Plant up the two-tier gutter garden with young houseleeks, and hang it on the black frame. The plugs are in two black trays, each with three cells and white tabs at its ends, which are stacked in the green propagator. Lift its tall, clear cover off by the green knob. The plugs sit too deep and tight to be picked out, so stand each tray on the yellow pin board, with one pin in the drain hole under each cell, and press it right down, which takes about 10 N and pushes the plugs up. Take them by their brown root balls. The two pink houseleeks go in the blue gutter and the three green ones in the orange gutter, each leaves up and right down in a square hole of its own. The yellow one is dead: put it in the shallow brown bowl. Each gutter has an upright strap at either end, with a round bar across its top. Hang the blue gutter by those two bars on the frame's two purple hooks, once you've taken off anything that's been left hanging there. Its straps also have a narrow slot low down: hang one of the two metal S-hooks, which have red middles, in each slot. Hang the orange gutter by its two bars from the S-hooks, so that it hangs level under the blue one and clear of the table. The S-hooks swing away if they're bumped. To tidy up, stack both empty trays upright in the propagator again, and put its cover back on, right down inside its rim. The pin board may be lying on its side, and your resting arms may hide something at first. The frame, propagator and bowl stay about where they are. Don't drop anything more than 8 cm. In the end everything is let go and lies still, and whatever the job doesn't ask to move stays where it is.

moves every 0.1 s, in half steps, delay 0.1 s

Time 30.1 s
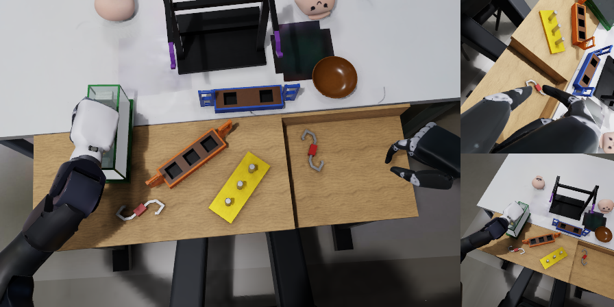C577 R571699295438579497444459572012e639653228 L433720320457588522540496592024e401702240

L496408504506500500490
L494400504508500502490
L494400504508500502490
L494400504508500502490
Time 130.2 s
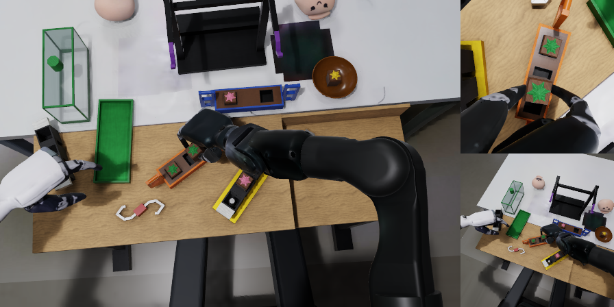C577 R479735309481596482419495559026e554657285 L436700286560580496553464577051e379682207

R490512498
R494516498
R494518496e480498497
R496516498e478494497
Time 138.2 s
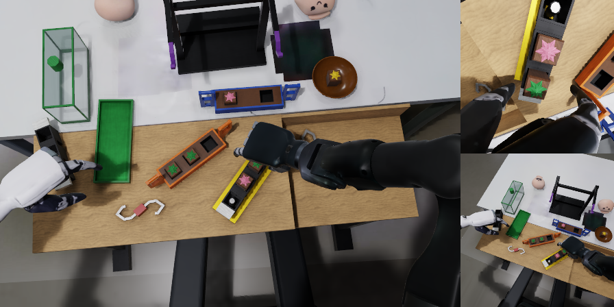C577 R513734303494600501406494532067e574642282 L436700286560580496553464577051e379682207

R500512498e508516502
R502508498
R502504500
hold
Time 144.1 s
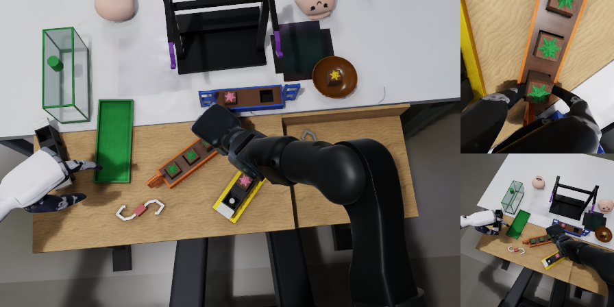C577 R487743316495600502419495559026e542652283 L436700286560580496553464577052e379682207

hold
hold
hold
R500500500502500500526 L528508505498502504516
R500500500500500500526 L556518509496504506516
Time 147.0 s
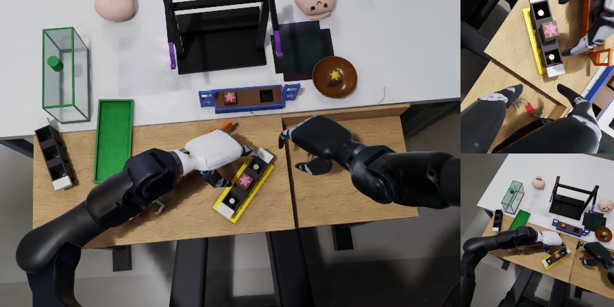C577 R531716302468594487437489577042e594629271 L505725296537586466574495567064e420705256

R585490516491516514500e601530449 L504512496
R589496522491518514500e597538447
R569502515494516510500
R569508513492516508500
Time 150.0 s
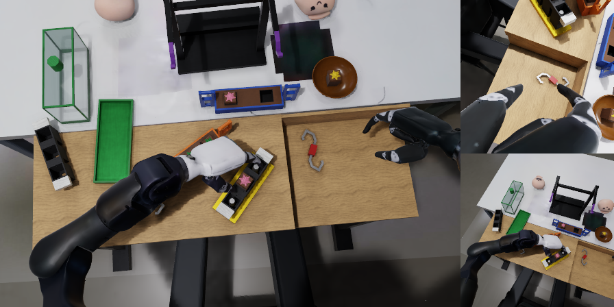C577 R569714309444581482458491590042e627645249 L507732294536586464576495565065e423711253

L502516498
L502516498
L502510500
L502504502
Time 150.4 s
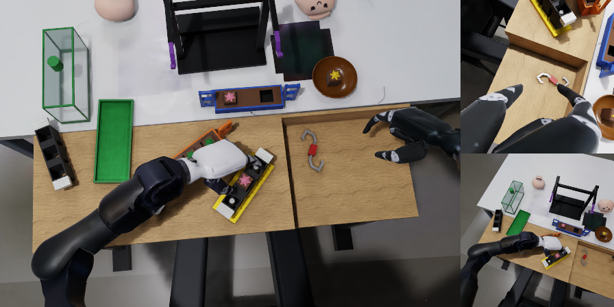C577 R569714309444581482458491590042e627645249 L507735293536586464576495565065e423713252

hold
hold
hold
hold
hold
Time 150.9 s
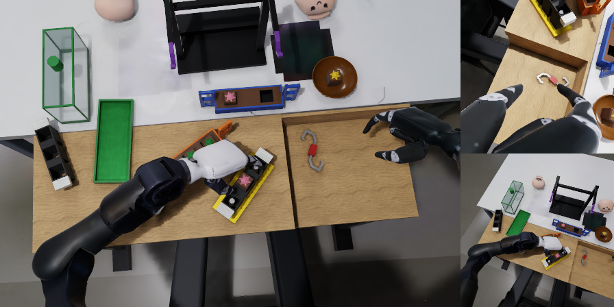C577 R569714309444581482458491590042e627645249 L508736294536586464576495565065e424713252

hold
L498498498500502500460
L496500496500502500460
L494500498500500500460
L496500498500500500475
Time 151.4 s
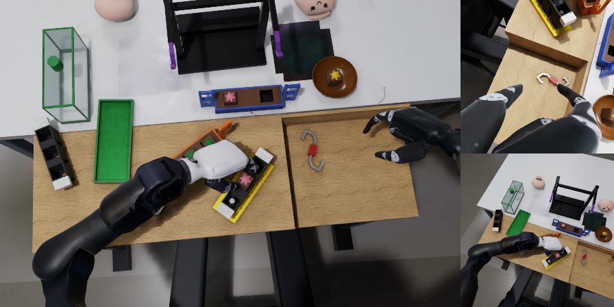C577 R569714309444581482458491590042e627645249 L508735293536586464576495564028e424713252

L496502498498500502477
L496502500498500502477
L496500500500498500477
hold
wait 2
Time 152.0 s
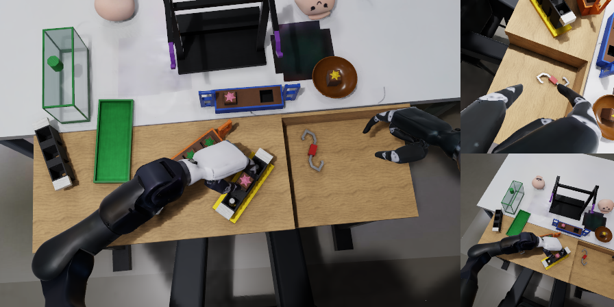C577 R569714309444581482458491590042e627645249 L508735293536586464576495564028e423713251

L498478504
L496454508
L505452528502490500490
L516460553504482500490
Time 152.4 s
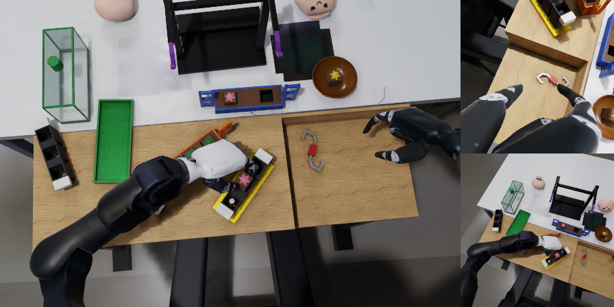C577 R569714309444581482458491590042e627645249 L507732294537586464575496566028e424711253

L523470565502478500490
L531472570502476498490
L533472566502476498490e559504525
L535478564502478498490e565508521
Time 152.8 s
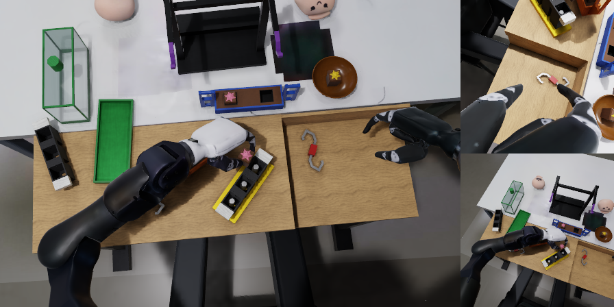C577 R569714309444581482458491590042e627645249 L508727307541587471562497578028e429709258

L541488560500478496490
L539494554498480496490
L537496560500478496490
L537500566502476498490
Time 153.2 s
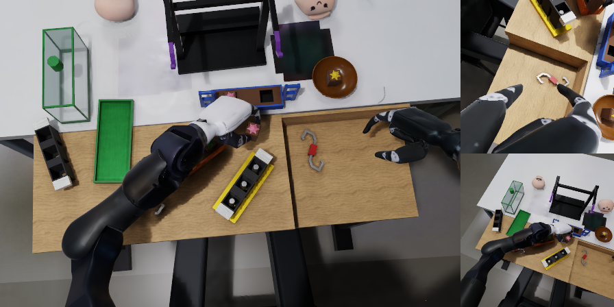C577 R569714309444581482458491590042e627645249 L512726320546587479547496588028e439709261

L541504554498480496490
L548512546496482496490
L545514556498478498490e592500506
L543512556500478496490
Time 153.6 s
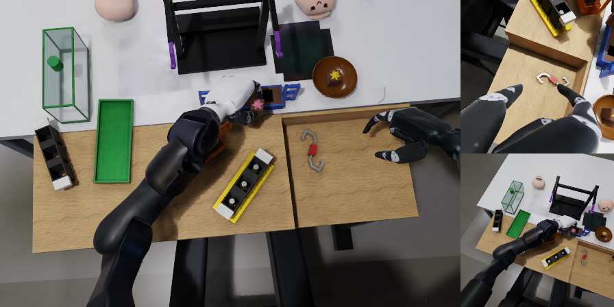C577 R569714309444581482458491590042e627645249 L514728334548587489530496595028e452710263

L545506524498492496490
L537508518500494498490
L525510529502490498490e556496499
L521514527500492498490e556496497
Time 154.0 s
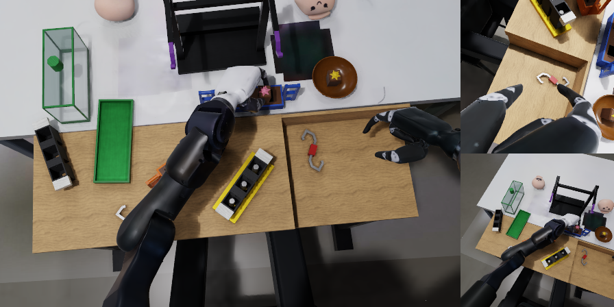C577 R569714309444581482458491590042e627645249 L518731342549587495519495598028e463709264

L532510508
L530512497
L516512499502500500490
L510514498
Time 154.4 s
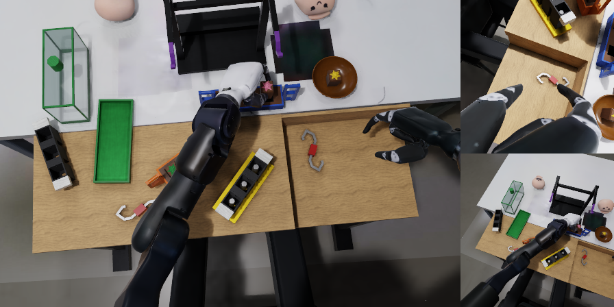C577 R569714309444581482458491590042e627645249 L520734345550586495517496599027e469709263

L508514498
L508516498e521510489
L508516498e523510489
L518518491
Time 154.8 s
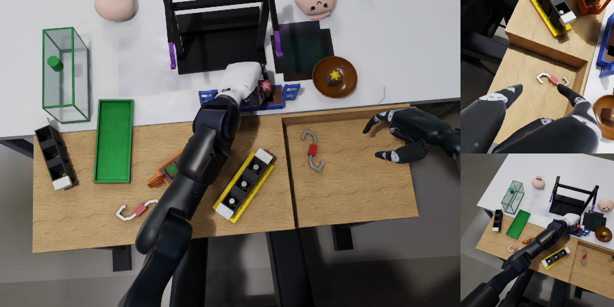C577 R569714309444581482458491590042e627645249 L519736346549587498515494599027e470709263

L518514491
L512504495
L508500498
L506498498
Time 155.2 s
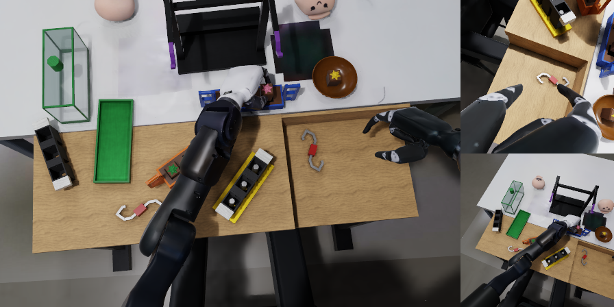C577 R569714309444581482458491590042e627645249 L520738345550587496516496599027e472710262

L508498498
L508498498
L506498498
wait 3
L500506500
L498512502
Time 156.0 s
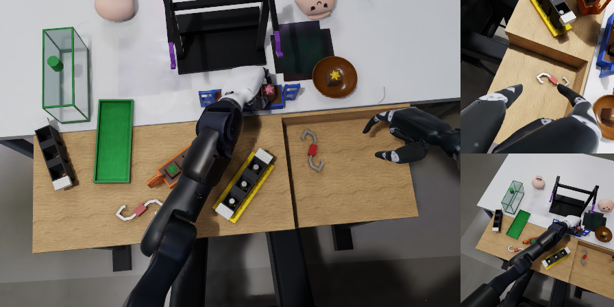C577 R569714309444581482458491590043e627645249 L521738345550586496516495599027e472710262

L498514500
L498512498
L500508498
L500508500
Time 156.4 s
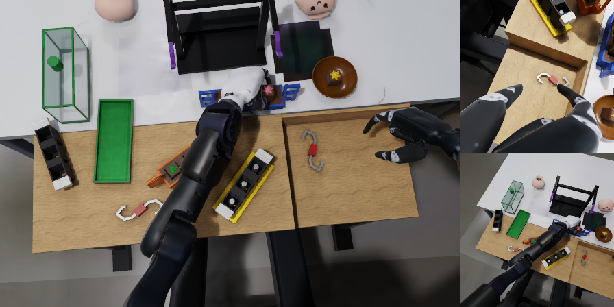C577 R569714309444581482458491590043e627645249 L521740345550587496516495599027e472711262

L500514500
L498516500
L498518498
L500518498
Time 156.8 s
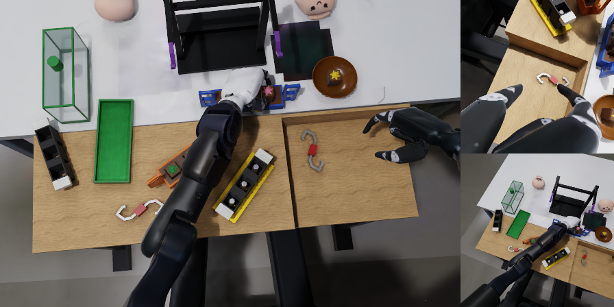C577 R569714309444581482458491590043e627645249 L521742345550587497516494598027e472711261

L500512498e510504494
L500506498
L504504496
L502504496
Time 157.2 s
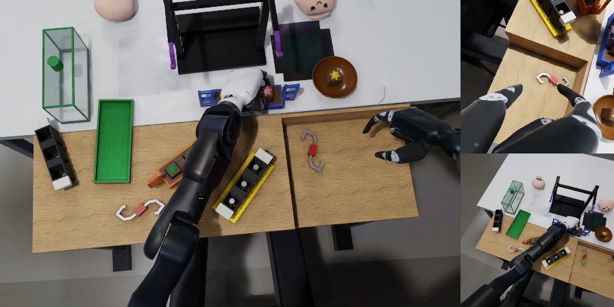C577 R569714309444581482458491590043e627645249 L521743346550586497516494599027e473711261

L500504498
hold
hold
hold
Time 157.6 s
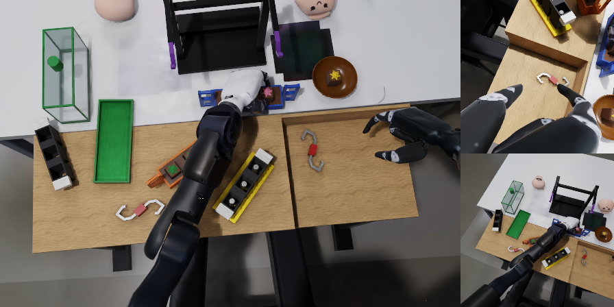C577 R569714309444581482458491590043e627645250 L521744345550587497516495599027e474711261

hold
R483510523498502498514 L500500498500500498532
R464520544496506496514 L500500498500500498532
R447526556496506496508 L500500500500500500521
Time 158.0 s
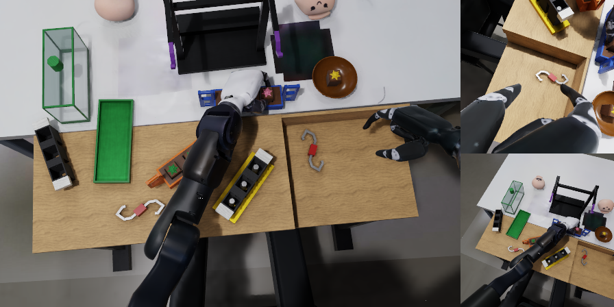C577 R569715311445581483461493592050e626646251 L521744345550586496516495599037e474711261

R454518536e474526539 L500500500500500500505
R454516538498502498500e472528537 L496490500
R462532542494508496500 L490482500
R456538550492508494500 L486476501
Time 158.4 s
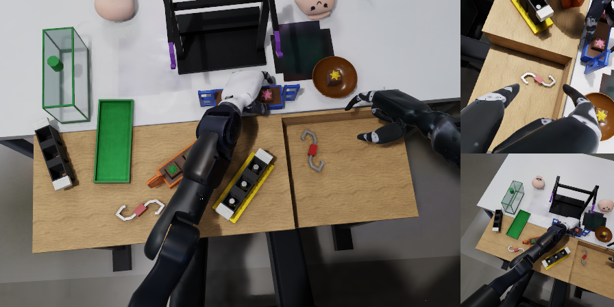C577 R562717320445582484463493593053e621649258 L521744345550586495517495598048e474712260

R459522530 L486486503
R452518534498502498500 L478476505
R454522546496508498500 L472462503498498498500
R445526555496508496500 L468450506502498496500
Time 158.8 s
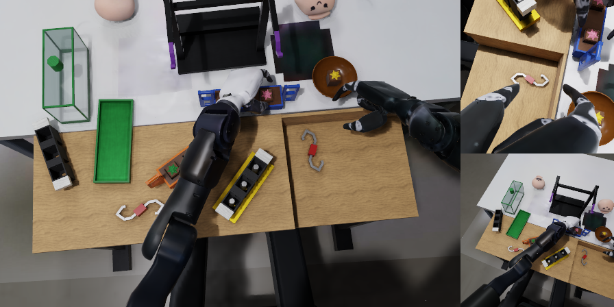C577 R557723327448584484469499595053e613653266 L521740344551586495518496598048e472712261

R455518530 L476466509e496500500
R453520530496500498500 L460472506500496490500e488508495
R454522544496506496500 L448470500497496482500
R445526555496508496500 L436468499499496480500
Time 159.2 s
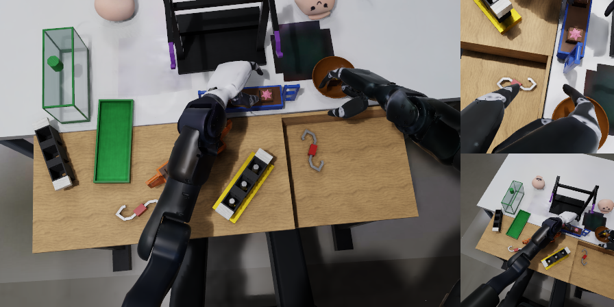C577 R550727337449585485475502597053e603657273 L514731344556583495516495599048e469712261

R451520530 L444484505500494490500
R459520522498500498500 L436496503499494488500
R465520526496504498500 L428498499497496480500
R464520534496506498500 L412502502497494478500e463518488
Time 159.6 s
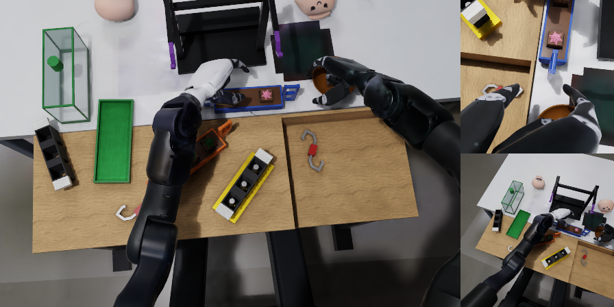C577 R543730344451586485477504597053e594661278 L507727344564576495515495599048e464714260

R463530518 L402514503497492480500e459518486
R466538504 L412518500497492480500
R474544497 L416522498495494480500
R484530497 L440518499496496490500
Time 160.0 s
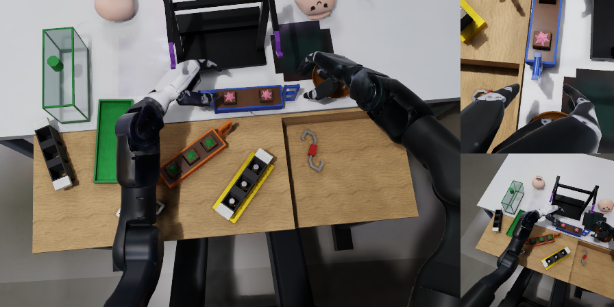C577 R539735348451586485480506598053e587665281 L492726344577564496511493599048e457717258

R490514498 L446526499496494494500
R496502502 L456528500498496490500
R498498504 L458530500498496490500
L460524502496496494500
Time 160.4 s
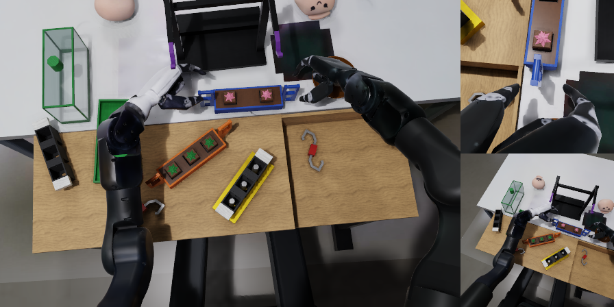C577 R538739348451586485480506598053e585668281 L483731344583556496509494599048e452719256

L480520501
L494518502
L500516502
L502518502500498498500
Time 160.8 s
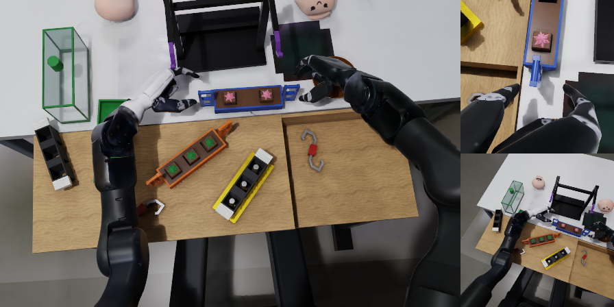C577 R537738348451586485480506598053e585668281 L480735344584555496508495600048e450719256

L504516502
L506516500
L508514500
L506510500
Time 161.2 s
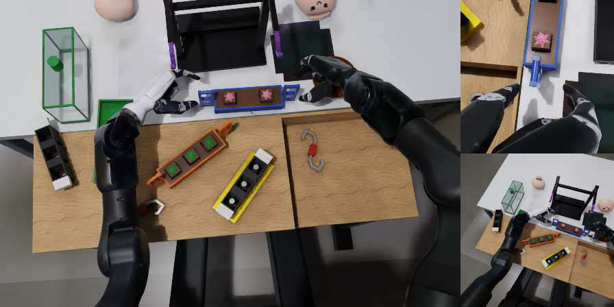C577 R537738348451586485480506598053e585668281 L480737344584554496508495600048e450719256

L502506500
hold
hold
hold
hold
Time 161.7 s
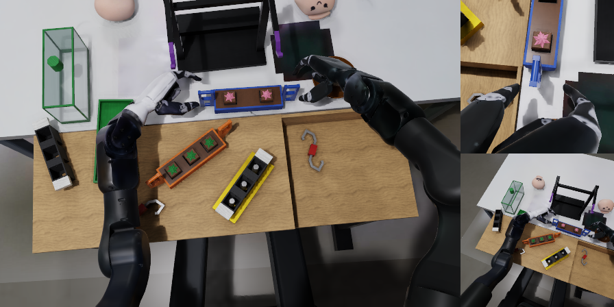C577 R537738348451586485480506598053e585668281 L481738344584554496507495600048e450720255

hold
hold
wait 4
R498512500 L506512500
R496522498 L510520498
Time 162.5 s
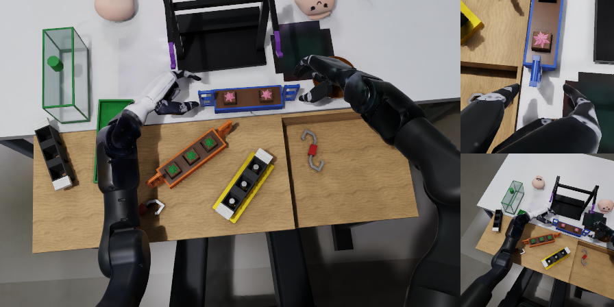C577 R537738348451586485480506598053e585668281 L481738344584554497507495600048e450720255

R494524496 L510520496
R492524494 L510518498
R494520496 L508516498
R496520496 L510516498
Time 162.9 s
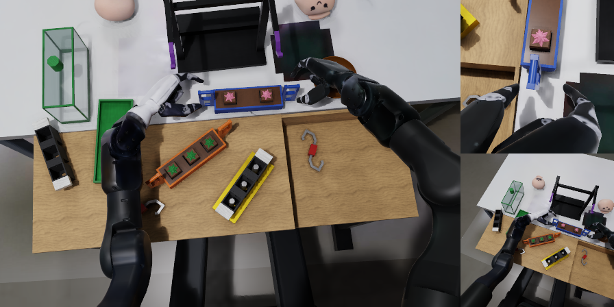C577 R536742348451586485480506598053e584671281 L482742344585553497507495600048e451720255

R496518498 L510514498
R496518498 L508514498
R496518496 L508514500
R496514496 L506510500
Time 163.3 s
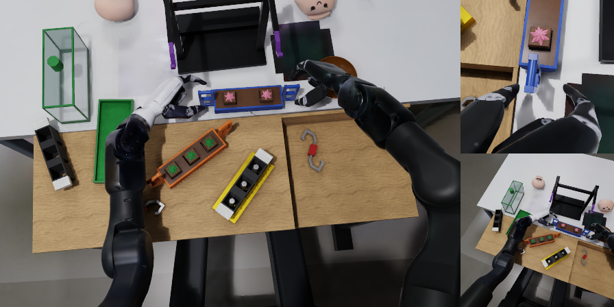C577 R536745348451586485481506598054e583673281 L484745344585553497507495600048e452720255

R498508498 L504504500
Le492502498
Le492502498
L494500500
